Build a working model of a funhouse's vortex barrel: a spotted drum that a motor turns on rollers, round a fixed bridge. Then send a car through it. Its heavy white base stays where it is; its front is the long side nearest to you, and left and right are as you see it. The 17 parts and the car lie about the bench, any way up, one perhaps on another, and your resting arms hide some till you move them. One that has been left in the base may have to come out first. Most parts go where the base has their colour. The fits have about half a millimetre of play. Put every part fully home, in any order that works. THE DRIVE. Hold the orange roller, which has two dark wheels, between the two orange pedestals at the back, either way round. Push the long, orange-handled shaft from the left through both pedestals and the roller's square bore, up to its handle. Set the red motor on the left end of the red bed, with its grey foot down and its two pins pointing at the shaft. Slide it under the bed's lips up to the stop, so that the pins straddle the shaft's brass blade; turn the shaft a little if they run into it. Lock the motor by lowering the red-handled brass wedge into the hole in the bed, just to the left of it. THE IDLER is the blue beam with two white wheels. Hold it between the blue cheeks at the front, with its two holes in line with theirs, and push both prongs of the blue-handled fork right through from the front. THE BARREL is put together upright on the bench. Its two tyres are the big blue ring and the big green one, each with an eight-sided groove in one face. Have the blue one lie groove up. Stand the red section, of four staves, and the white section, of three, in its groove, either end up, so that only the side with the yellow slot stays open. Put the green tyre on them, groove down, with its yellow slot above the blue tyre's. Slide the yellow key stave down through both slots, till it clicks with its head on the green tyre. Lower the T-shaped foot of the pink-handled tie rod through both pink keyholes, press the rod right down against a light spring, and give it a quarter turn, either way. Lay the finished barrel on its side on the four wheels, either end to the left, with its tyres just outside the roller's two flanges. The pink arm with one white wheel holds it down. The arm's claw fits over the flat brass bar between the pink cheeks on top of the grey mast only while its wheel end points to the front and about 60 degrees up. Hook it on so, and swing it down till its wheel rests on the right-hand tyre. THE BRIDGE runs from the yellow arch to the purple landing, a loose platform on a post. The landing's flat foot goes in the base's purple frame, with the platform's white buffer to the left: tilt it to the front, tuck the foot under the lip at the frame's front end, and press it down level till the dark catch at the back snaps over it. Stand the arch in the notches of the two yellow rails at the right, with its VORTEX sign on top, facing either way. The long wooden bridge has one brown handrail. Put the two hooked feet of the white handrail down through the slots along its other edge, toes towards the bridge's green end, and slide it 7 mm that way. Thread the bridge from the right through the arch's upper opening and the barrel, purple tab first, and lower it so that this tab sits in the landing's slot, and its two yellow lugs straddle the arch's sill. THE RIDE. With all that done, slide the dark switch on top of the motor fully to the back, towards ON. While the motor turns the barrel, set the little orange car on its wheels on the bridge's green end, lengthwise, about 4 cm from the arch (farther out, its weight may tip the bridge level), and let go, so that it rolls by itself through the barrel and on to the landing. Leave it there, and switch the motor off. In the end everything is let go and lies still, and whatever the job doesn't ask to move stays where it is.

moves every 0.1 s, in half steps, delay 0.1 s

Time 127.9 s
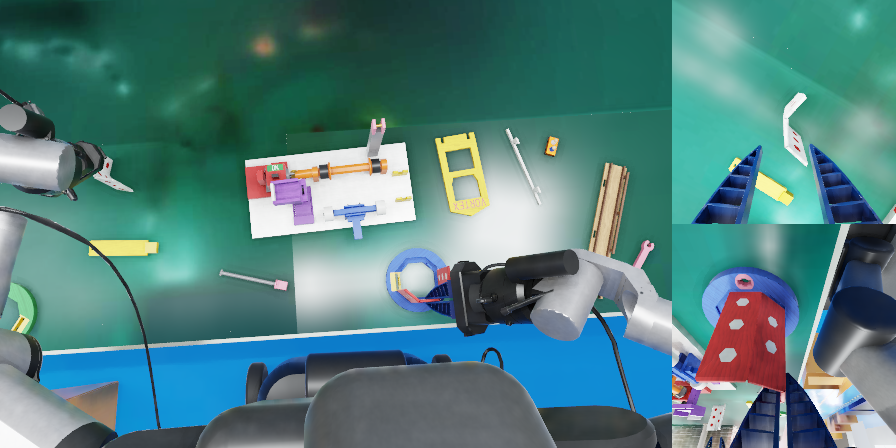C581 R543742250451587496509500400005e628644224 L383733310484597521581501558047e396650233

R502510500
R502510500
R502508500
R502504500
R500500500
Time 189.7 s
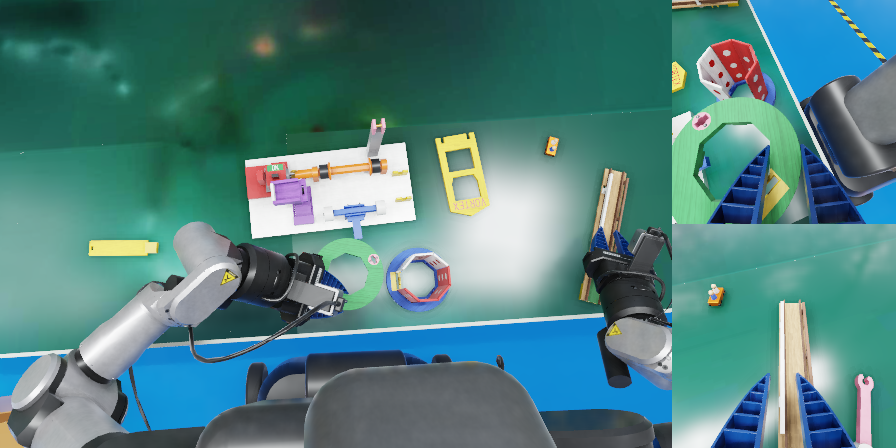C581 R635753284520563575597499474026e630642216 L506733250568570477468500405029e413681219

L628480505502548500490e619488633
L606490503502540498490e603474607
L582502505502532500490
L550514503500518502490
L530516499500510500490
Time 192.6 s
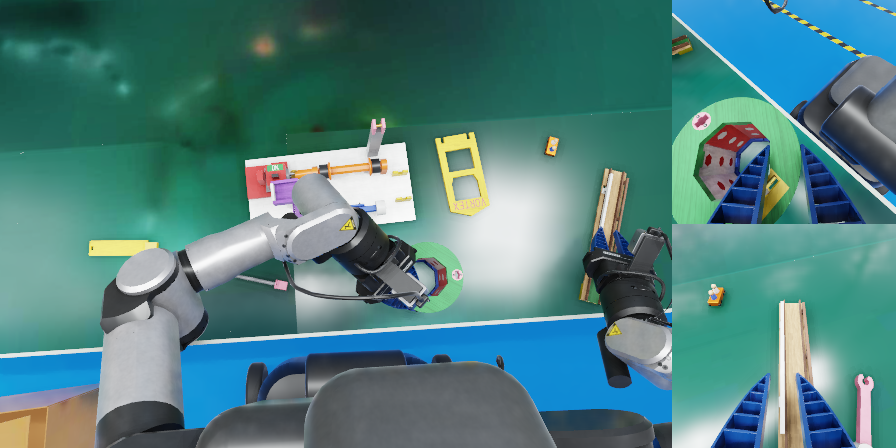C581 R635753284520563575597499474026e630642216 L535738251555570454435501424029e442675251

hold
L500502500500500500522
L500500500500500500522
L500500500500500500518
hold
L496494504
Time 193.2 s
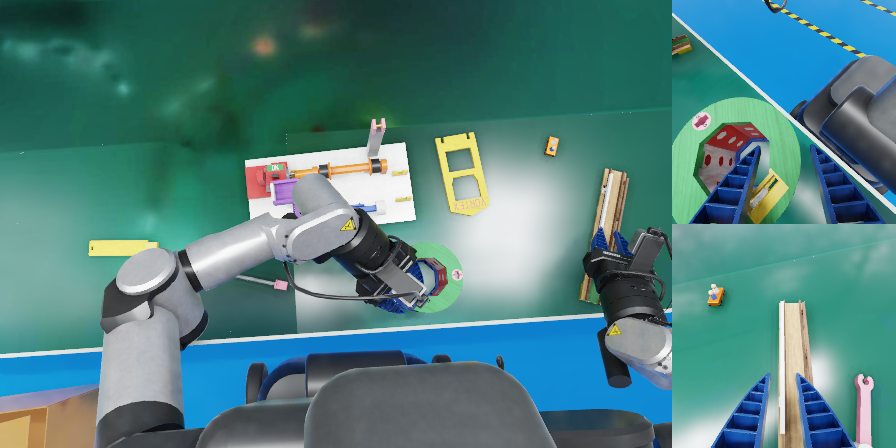C581 R635753284520563575597499474026e630642216 L535738251554570454435501424050e441675251

L491488509
L482476518
L475466524
L475466524
L480468522
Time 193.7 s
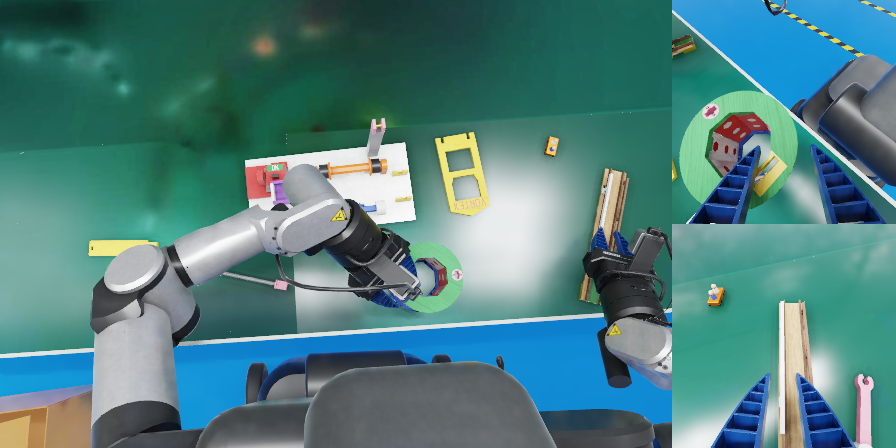C581 R635753284520563575597499474026e630642216 L531734254554570454434501424050e439673252

L489480513e487480511
L497492506e493486507
hold
hold
hold
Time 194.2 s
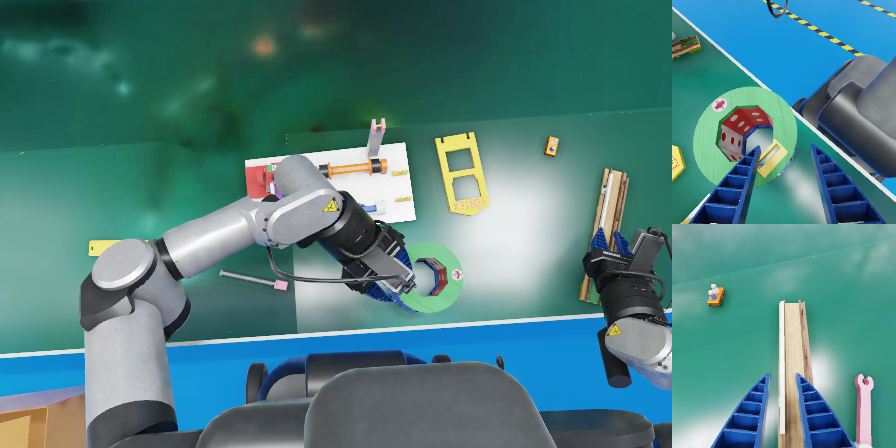C581 R635753284520563575597499474026e630642216 L529731256554570454435501424050e434669254

L475496505502496504500
L449496509505492511500
L420498516508488519509
L404500516508486523509
L387504520509484525509
L379506521511482527505
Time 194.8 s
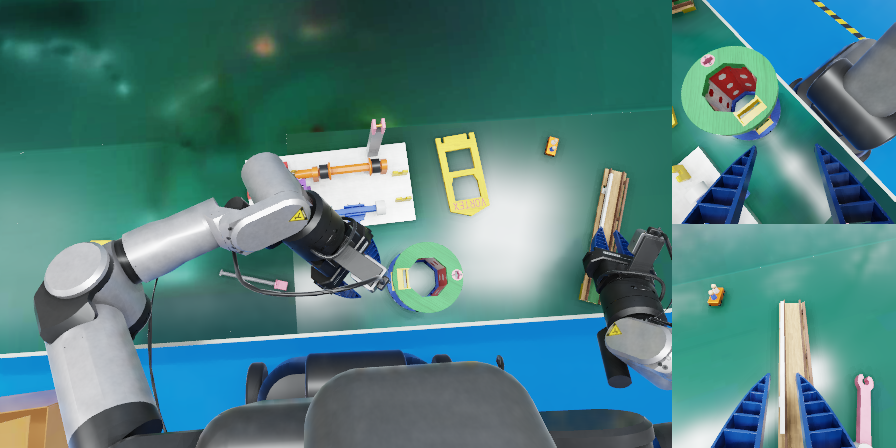C581 R635753284520563575597499474026e630642216 L511730260548580463443496418059e423664252

L377512519511482529500
L377514519509482529500
L377516519509482527500
L377518519509482527500
L378522517509482529500
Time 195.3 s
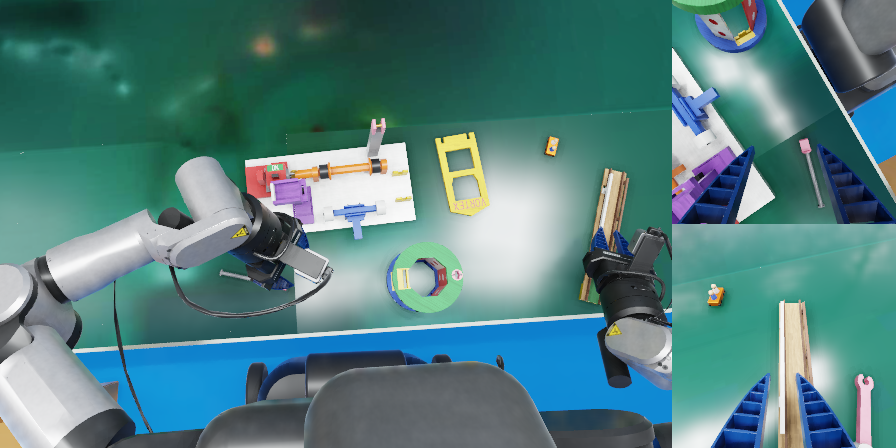C581 R635753284520563575597499474026e630642216 L476733266529594480461492408062e405653244

L378524517509482529500
L378526517509482527500
L378530517509480527500
L382532516509480527500
L382534516509482527500
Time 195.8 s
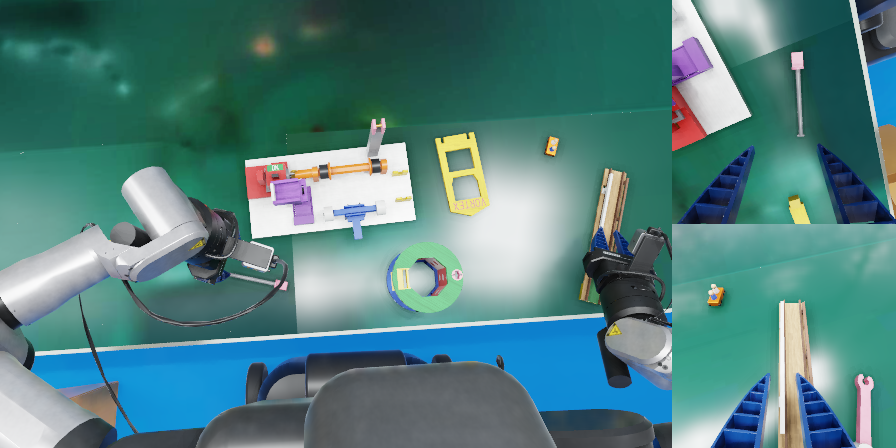C581 R635753284520563575597499474026e630642216 L445740272507599492480493402062e397647237

L382536518509482527500
L380538518507482529500
L390540515507482525500
L400540512508484523500
L419534508504488519500
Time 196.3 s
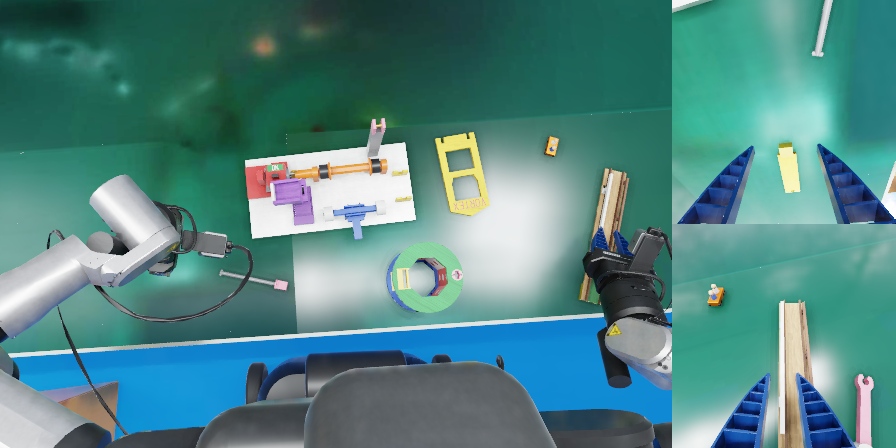C581 R635753284520563575597499474026e630642216 L416749277483599500496499400062e395647233

L439530506503490514500
L470518503503494506500
L492508497
hold
hold
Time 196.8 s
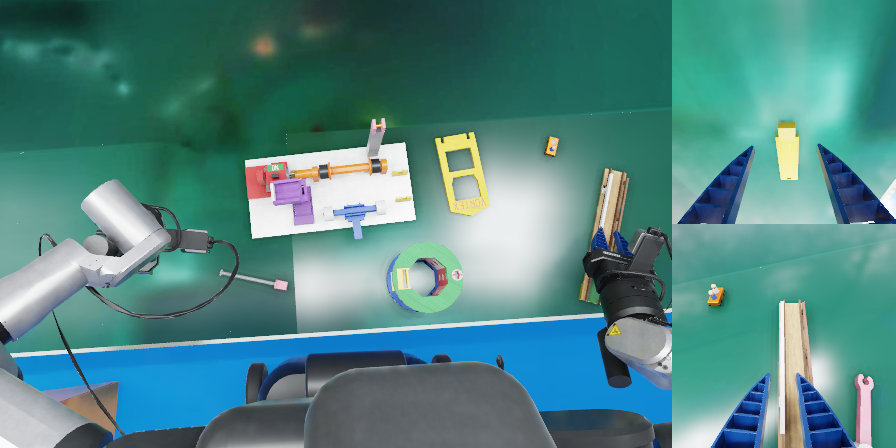C581 R635753284520563575597499474026e630642216 L408753278478597501501501400062e395649232

hold
L494514499500500502493
L490530499500500502493
L490540497498500500488
L490542497498500500492
L492536497
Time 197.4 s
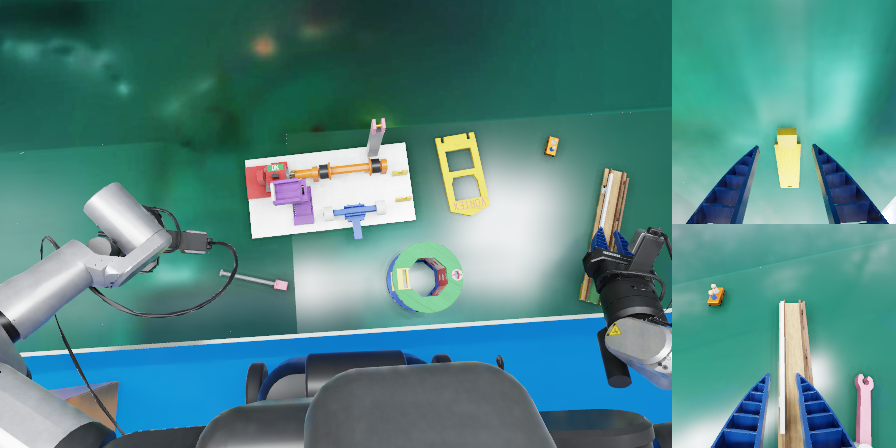C581 R635753284520563575597499474026e630642216 L406760278477597501501501400049e397652233

L494532495
L496522498
L498514498
L500508500500500500483
L500504498500500500483
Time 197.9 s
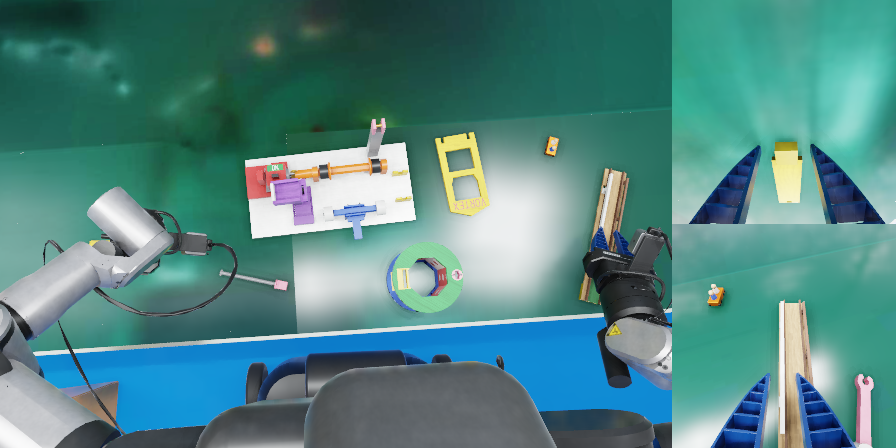C581 R635753284520563575597499474026e630642216 L405765278477597500501501400041e398655233

L500502498500500500460
L500502498500500500467
L502502500500500500480
L502502500498500500480
L500500498498500500480
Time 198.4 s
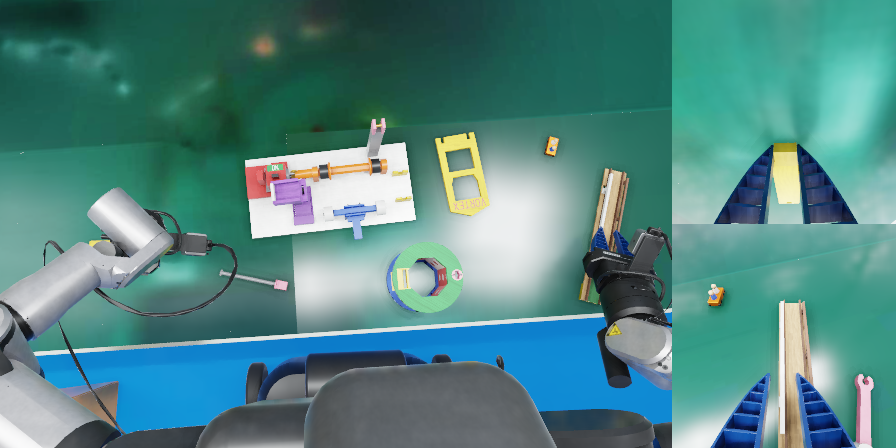C581 R635753284520563575597499474026e630642216 L405765278477597500501501400021e398655233

L502500498
L502502500
hold
L504488498
L508472499500502498490
L528454499501502490490
L546444499500502484490
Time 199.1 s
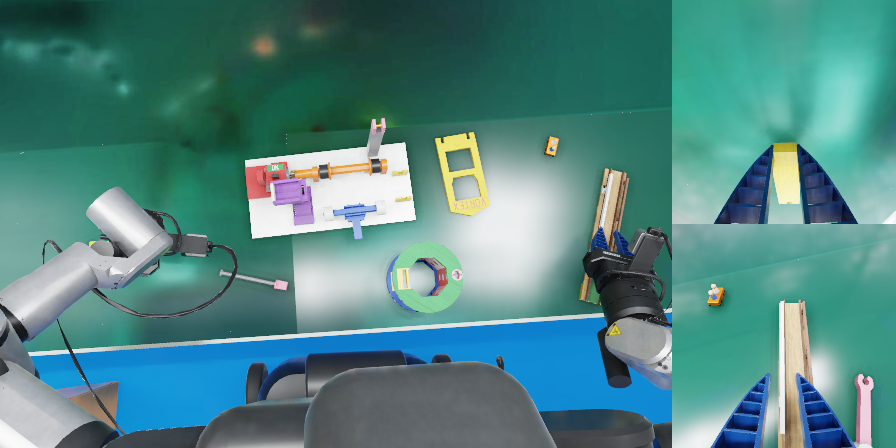C581 R635753284520563575597499474026e630642216 L406762277479598500500500400021e397653232

L575438494501504474490
L597436492502506466490
L612438490500506460490
L616440486498504458490
L618440486500504458490e490494479
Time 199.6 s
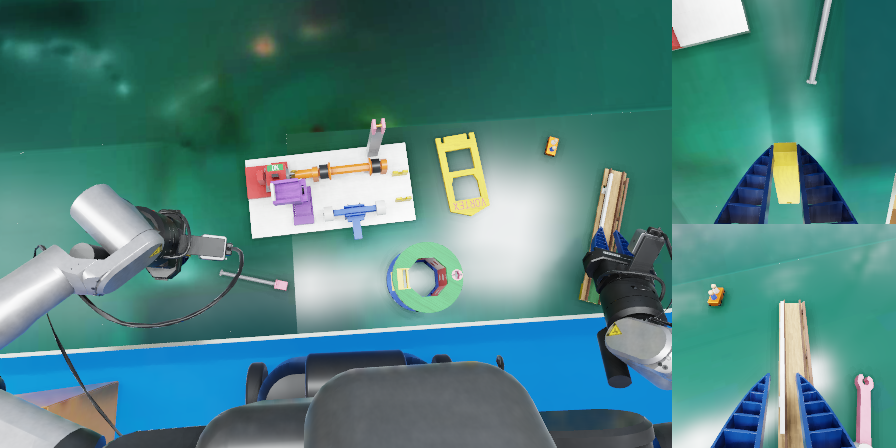C581 R635753284520563575597499474026e630642216 L430746274508600499496499400021e392644228

L618440486500502458490e492504479
L620442484498500458490
L618440486500500458490
L620440484500500458490
L618440484498500460490
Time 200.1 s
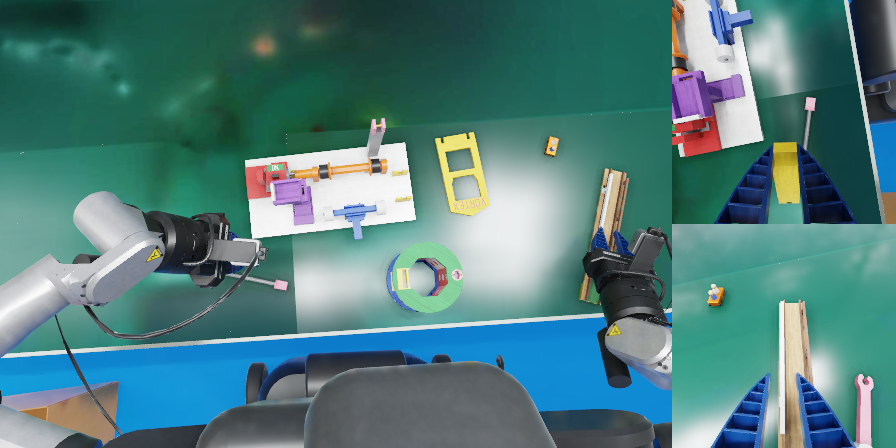C581 R635753284520563575597499474026e630642216 L461731270545589499495501400021e391645225

L620440484498500458490
L620440484500498458490e511548489
L620440482498496458490e515558490
L622438483498496458490
L620438482498494460490
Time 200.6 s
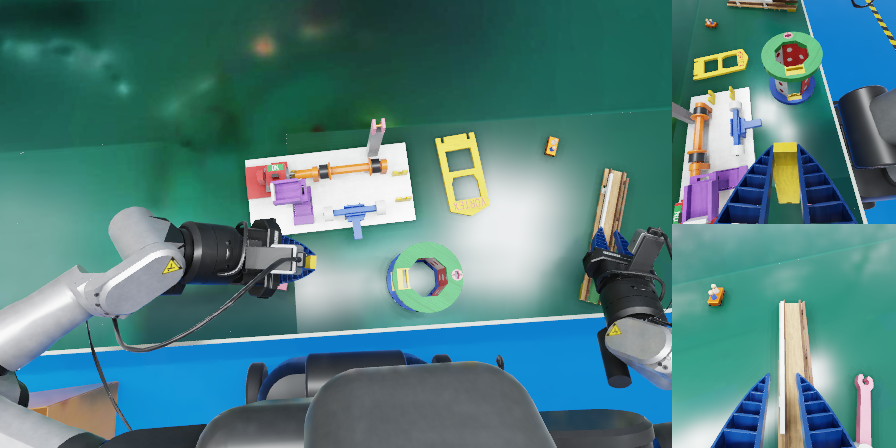C581 R635753284520563575597499474026e630642216 L492715266575566499497502400021e393654223

L623438481498494458490
L619442480500494460490e543578492
L615446480498494462490e553582490
L596458486499494468490
L578478488499496474490
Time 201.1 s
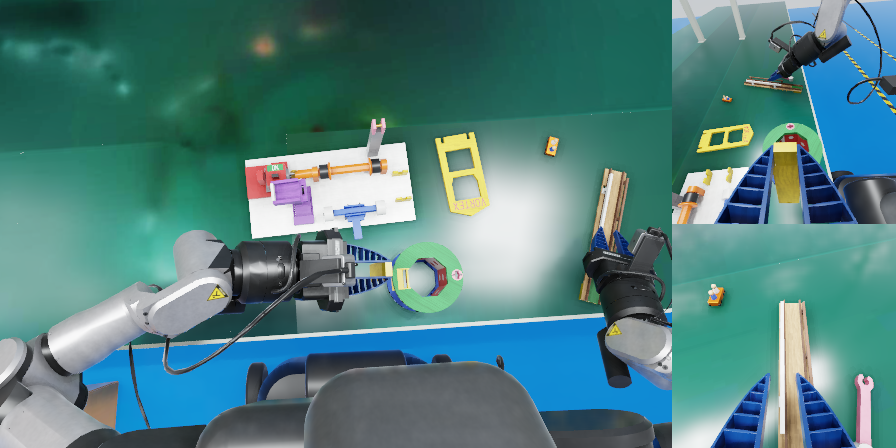C581 R635753284520563575597499474026e630642216 L525699262594533505505501400021e403672222

L549500491498498484490
L527512495497498492490
L510510499
L504502498
hold
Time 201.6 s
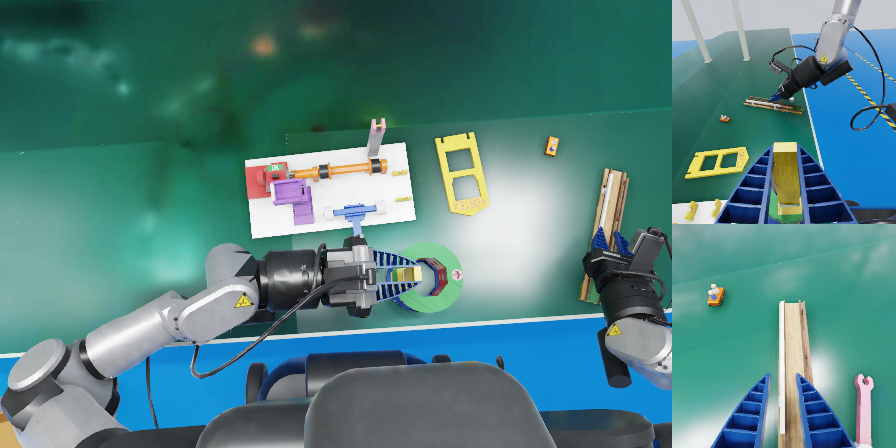C581 R635753284520563575597499474026e630642216 L532700260596526506506500400021e409679221

hold
L500504498
L500508498
L502510498
L502508500500498500490
L500508500
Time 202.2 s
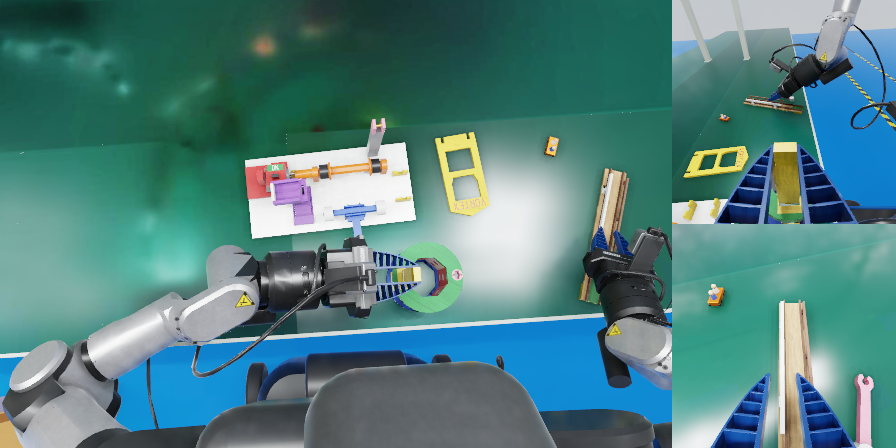C581 R635753284520563575597499474026e630642216 L532702260596526507507500400021e409679220

L500510498
L502510498
L502506498
L500506500
L500510500
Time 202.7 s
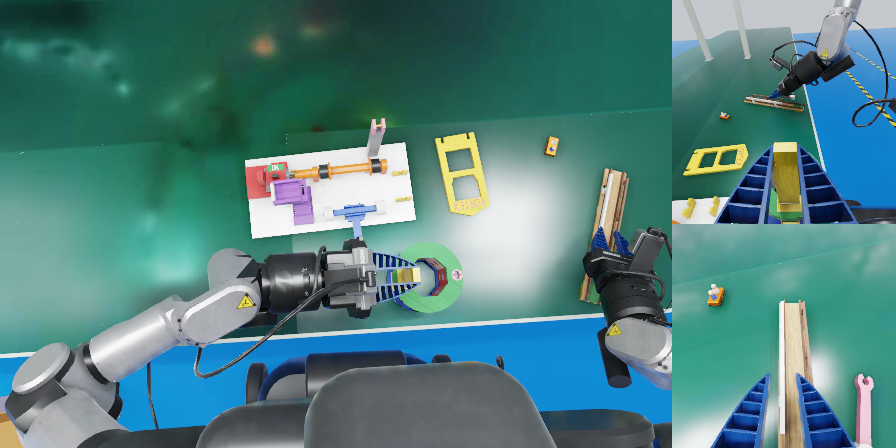C581 R635753284520563575597499474026e630642216 L532704260596526507507501400021e410680219

L502510500
L502510500
L500510498
L500512498
L500512498
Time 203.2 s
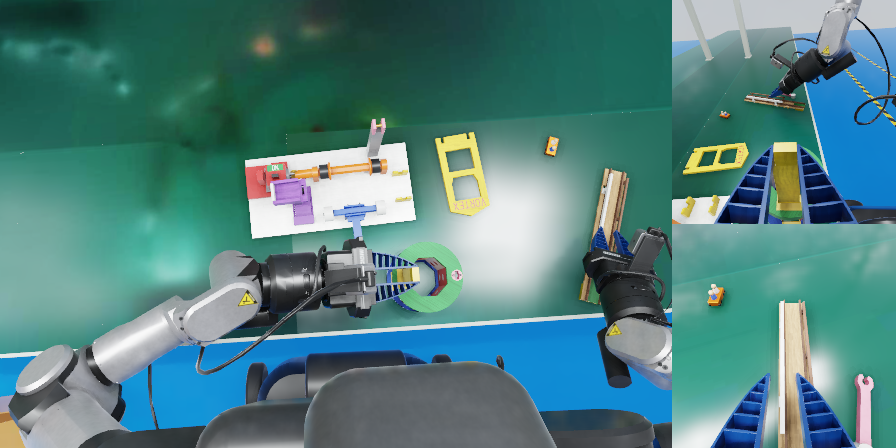C581 R635753284520563575597499474026e630642216 L532706260596526507507501400021e411681218

L500510498
L500510498
L500512498
L500512498
L502512498
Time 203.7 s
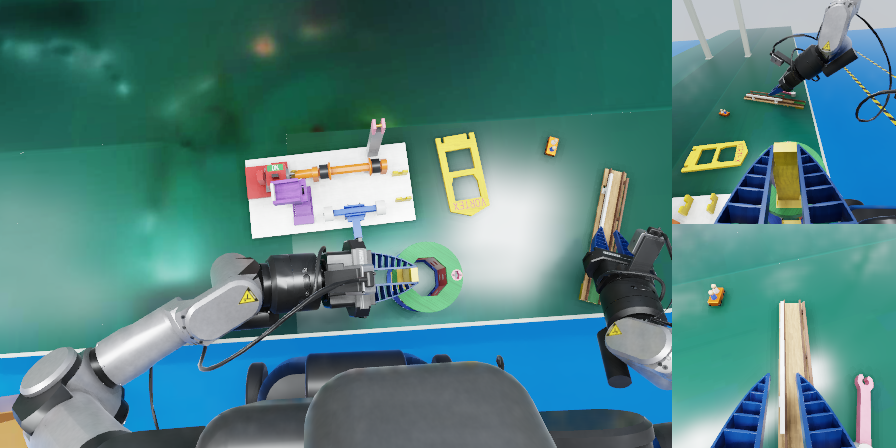C581 R635753284520563575597499474026e630642216 L532709260596526507507501400021e411682217

L502512498
L500510498
L500510498
L500510498
L500510500
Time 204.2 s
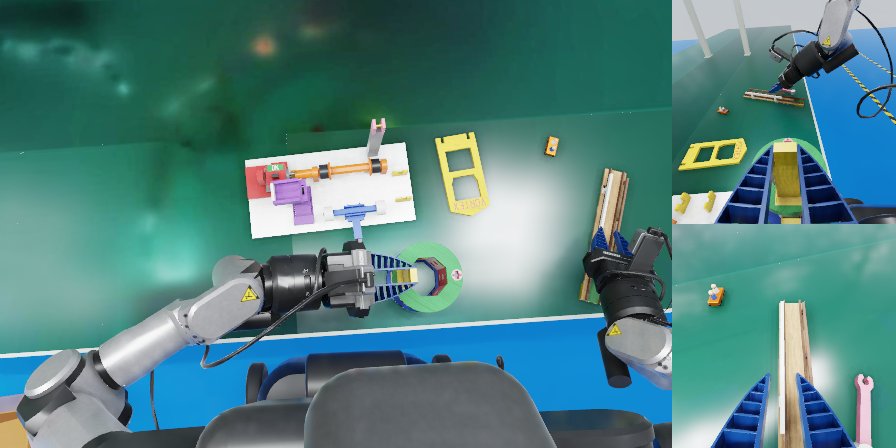C581 R635753284520563575597499474026e630642216 L532712260596526507507501400021e412683216

L500510500
L502510500
L502510500
L500508500
L500508498
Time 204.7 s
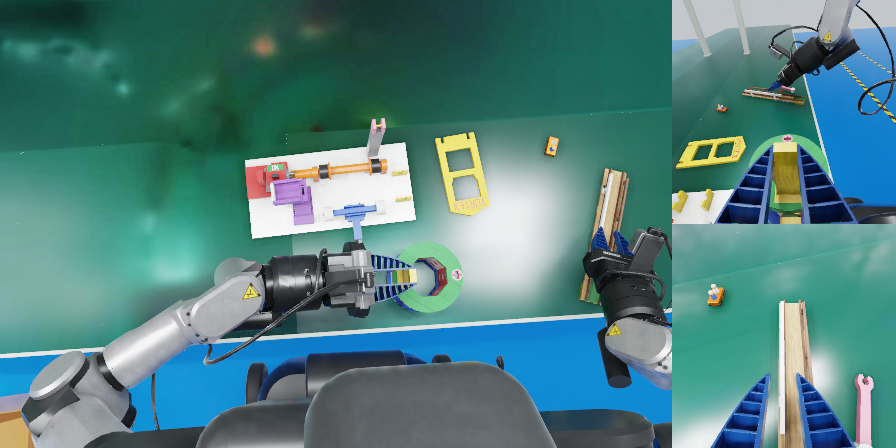C581 R635753284520563575597499474026e630642216 L532714260596526507507500400021e414684215

L500506500e507508489
L500508500e509508489
L500510502
L500510500
L500508500
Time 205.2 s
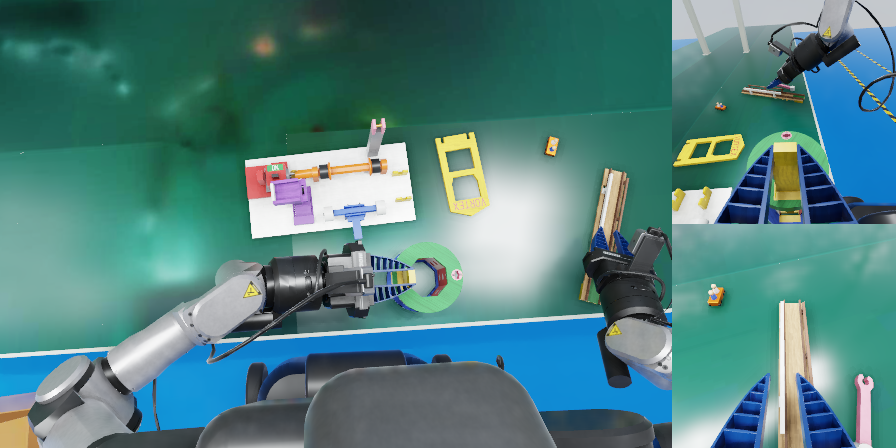C581 R635753284520563575597499474026e630642216 L532716260596526507507501400021e415685214

L500508500
L500508502
L500510502
L500510500
L500510500
